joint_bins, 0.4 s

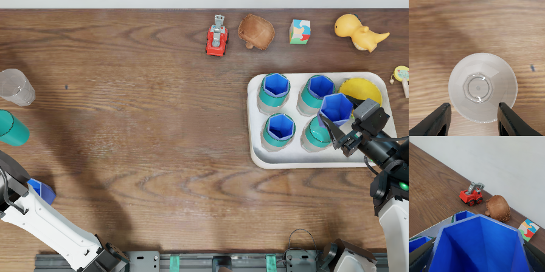R joints -23 62 28 14 -58 -31, 319 -233 241, 79 58 -18, 61 -76 24, 60. L joints 45 134 123 -56 30 43, 437 578 151, 59 -10 -80, -8 -99 7, 37. Camera 35 51 906, 32 -1 -95, -1 -100 1

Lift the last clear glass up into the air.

121 133 125 133 124 124 136 130 143 143 131 127 120 104
